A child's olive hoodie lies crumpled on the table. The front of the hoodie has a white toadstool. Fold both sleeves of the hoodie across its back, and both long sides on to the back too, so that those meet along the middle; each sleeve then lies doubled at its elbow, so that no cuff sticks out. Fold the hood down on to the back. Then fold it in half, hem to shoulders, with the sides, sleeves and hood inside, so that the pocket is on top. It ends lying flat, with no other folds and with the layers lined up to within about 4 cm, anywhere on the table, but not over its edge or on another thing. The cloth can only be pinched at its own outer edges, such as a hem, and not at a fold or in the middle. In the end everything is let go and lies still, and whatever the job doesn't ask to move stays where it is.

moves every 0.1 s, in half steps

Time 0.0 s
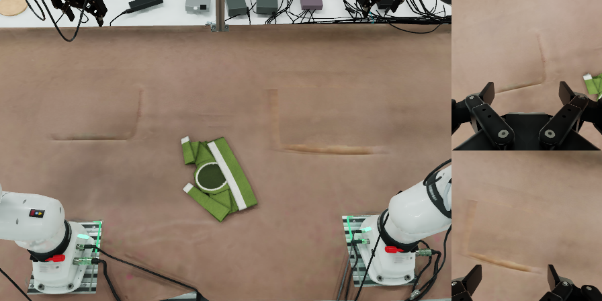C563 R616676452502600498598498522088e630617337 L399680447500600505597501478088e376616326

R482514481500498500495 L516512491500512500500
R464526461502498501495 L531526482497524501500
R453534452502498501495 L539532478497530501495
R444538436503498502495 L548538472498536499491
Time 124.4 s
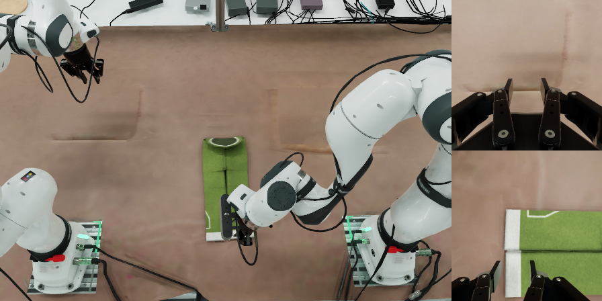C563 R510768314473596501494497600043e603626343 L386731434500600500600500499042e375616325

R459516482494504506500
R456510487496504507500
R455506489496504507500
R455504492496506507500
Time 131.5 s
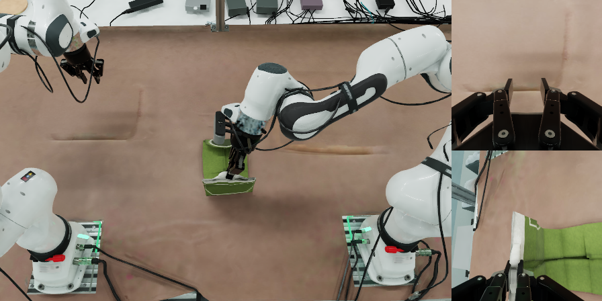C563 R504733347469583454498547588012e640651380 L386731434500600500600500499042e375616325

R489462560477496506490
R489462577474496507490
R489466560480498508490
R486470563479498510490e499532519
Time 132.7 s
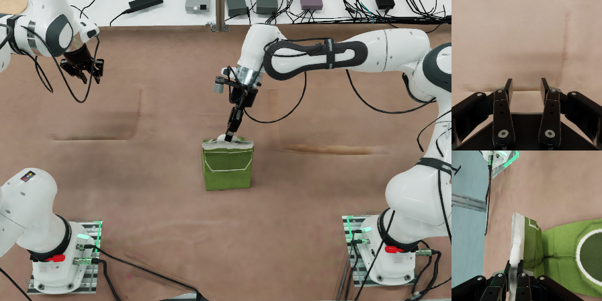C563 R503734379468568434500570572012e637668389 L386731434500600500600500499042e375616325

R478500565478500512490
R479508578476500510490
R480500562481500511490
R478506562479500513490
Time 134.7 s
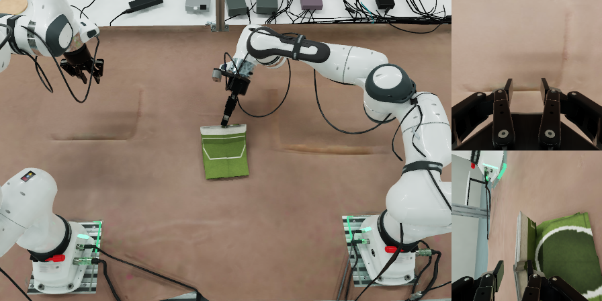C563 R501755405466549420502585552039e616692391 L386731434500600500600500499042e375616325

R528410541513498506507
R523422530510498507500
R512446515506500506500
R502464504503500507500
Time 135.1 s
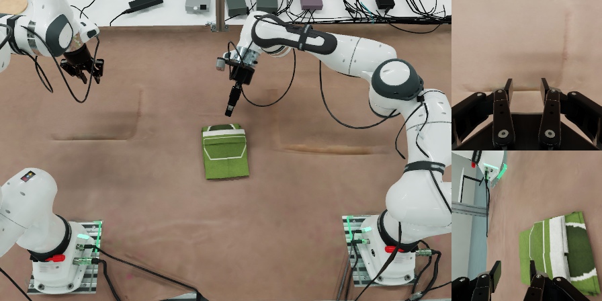C563 R504748410467554422502583556043e617687391 L386731434500600500600500499042e375616325

R498472499500500507500
R498472499500500507500
R498472499500500507500
R498472499500500507500
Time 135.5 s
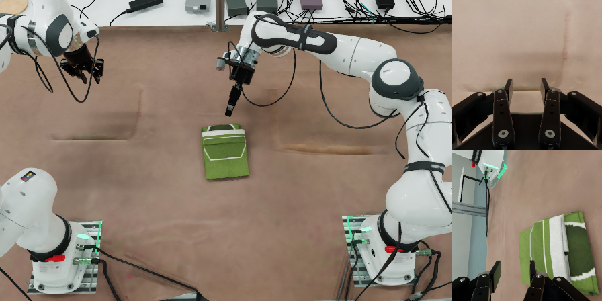C563 R504748410467553422502583556043e617687391 L386731434500600500600500499042e375616325

R498472499500500507500
R500474500500500507500
R502480501503500507500
R503486502
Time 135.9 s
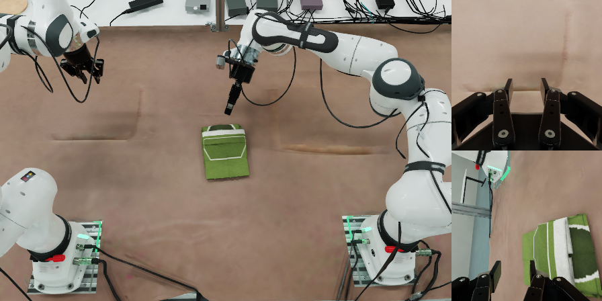C563 R504746410466552422501583555043e618686391 L386731434500600500600500499042e375616325

R503492499
R500494500
R500496500
R499496502
R499496502
R499496502
R499496502
R499496502
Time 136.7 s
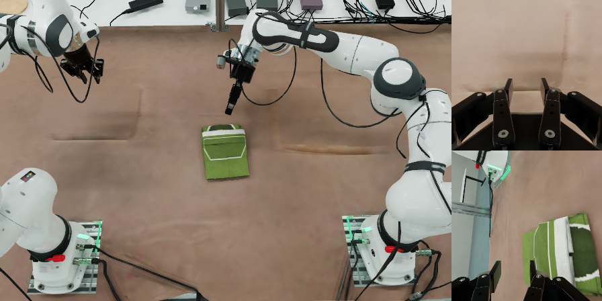C563 R504746410466553422500583556043e618686391 L386731434500600500600500499042e375616325

R499494502
R499496502
R499496502
hold
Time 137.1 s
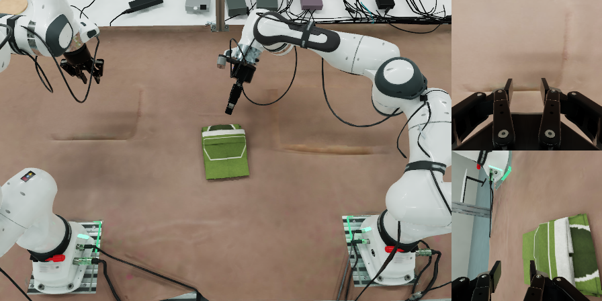C563 R504745410466552422499583556043e619685391 L386731434500600500600500499042e375616325

hold
hold
R512480486515500496500
R528464473528500487500
R545458451541500479500
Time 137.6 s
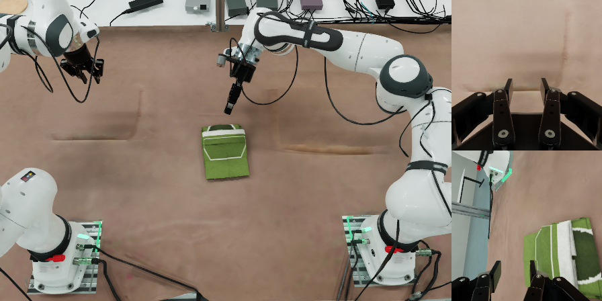C563 R504742408465556425499580560043e622681391 L386731434500600500600500499042e375616325

R561460438551500471500
R568472428556500467500
R568482423556500467500
R565488425556502467500
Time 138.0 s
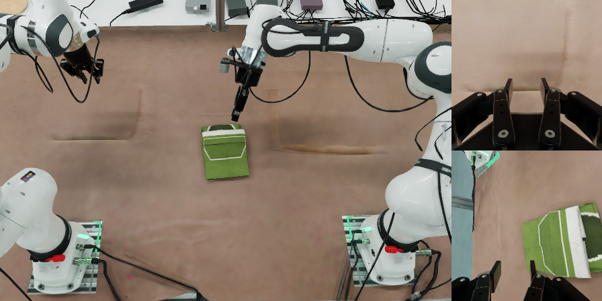C563 R510735397473575439506564576043e633661386 L386731434500600500600500499042e375616325

R561488430556504470500
R557484437558504471500e522354399
R553478442558504471500e511356387
R553474449561504471500
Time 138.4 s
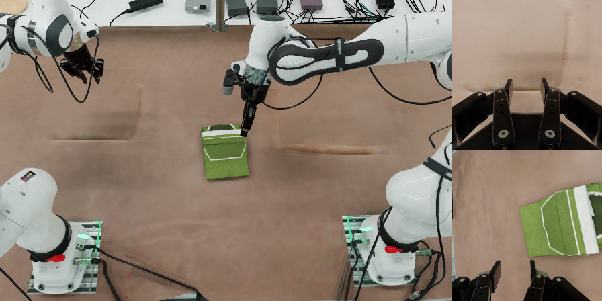C563 R517733383482589457512545588043e638643374 L386731434500600500600500499042e375616325

R550470454562504472500
R547466459563504475500
R539466466559504477500
R527470485550504483500
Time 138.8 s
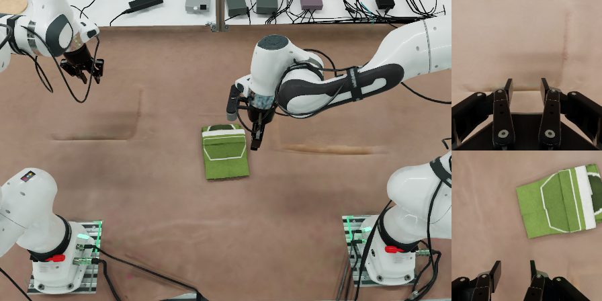C563 R525730371495598479516521596043e639628358 L386731434500600500600500499042e375616325

R515470496539504488500
R505466503529504496500
R496462507524504500500
R490458508519504503500
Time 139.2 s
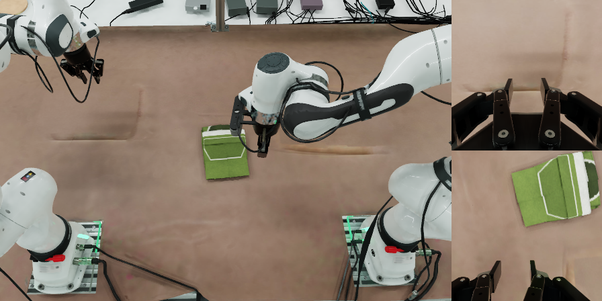C563 R530730366501600490517509598043e639623350 L386731434500600500600500499042e375616325

R484458509517504504500
R482456509517504504500
R482456509514504504500
R482454509514502504500
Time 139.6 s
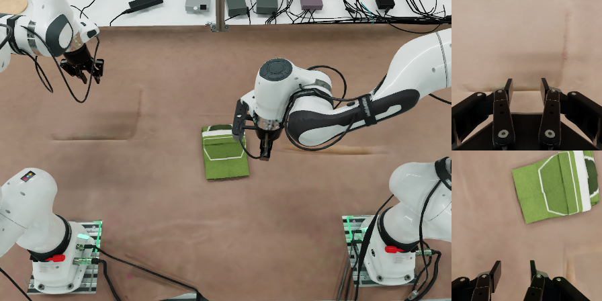C563 R532730364502600493517506598043e641622348 L386731434500600500600500499042e375616325

R482454509514502504500
R479454513514502504500
R477454516511504505500
R477456520511504505500
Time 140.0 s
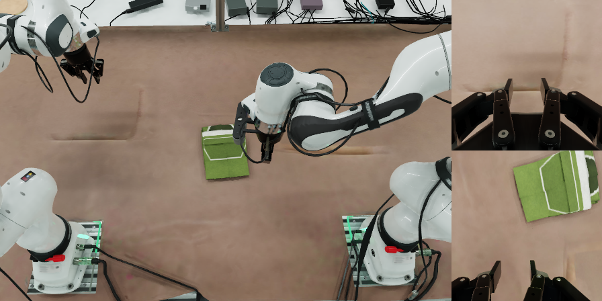C563 R532730362503600495517505598043e641622347 L386731434500600500600500499042e375616325

R474456524511504505500
R474456524510502507500
R474456524508502506500
R476456522508502506500
R476456522508502506500
R474456524508502506500
R474456524508502506500
R473456523508502506500
R473456523508502506500
R473456523508502506500
R473456523508502506500
R473456523508502506500
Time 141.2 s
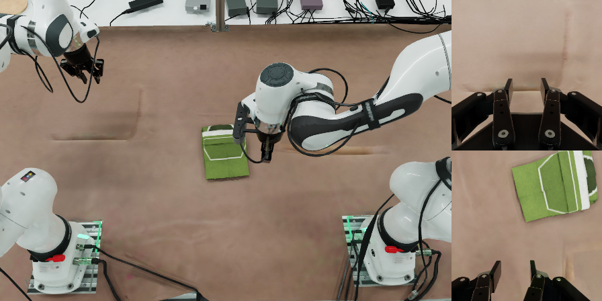C563 R532729363502600496517503598043e641622347 L386731434500600500600500499042e375616325

R475458519508502506500
R481466514505502503500
R489478505
R494488501
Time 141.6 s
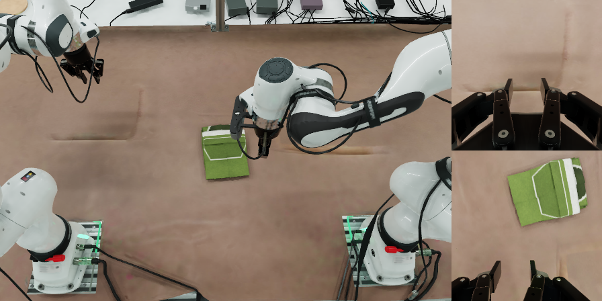C563 R530725365501600499518500598043e641622347 L386731434500600500600500499042e375616325

R496492499
R496492499
R496492499
R496492499
R497494498
